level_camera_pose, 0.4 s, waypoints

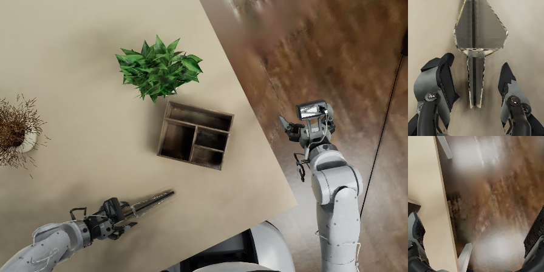R 261 1181 145, -18 61 77, 98 2 22, 121. L -225 1348 -148, 72 65 26, 43 -13 -89, 48. Camera 1375, 0 100 7, 100 0 0
R565795286482561577598502522121 L444837213572565526543487411048

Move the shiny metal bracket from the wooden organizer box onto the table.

L439824212572564526543487411060
